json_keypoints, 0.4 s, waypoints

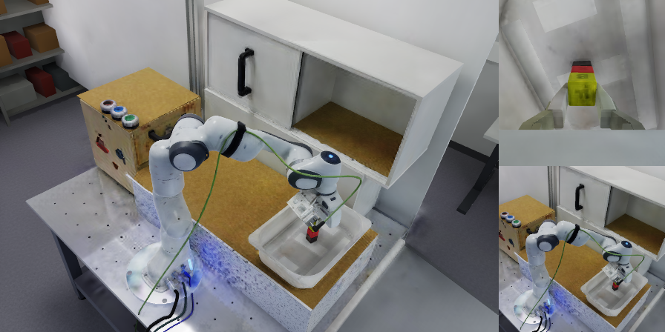R 359 -398 95, -1 0 -100, -30 -95 0, 32. Camera -627 -897 1269, 58 50 -65, 68 -73 5
{"arm": {"points": [360.0, -398.5, 215.0, 367.0, -373.5, 95.0, 351.3, -422.7, 94.9]}}

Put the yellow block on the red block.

{"arm": {"points": [361.0, -400.0, 213.0, 373.7, -359.6, 93.0, 347.4, -439.6, 92.9]}}
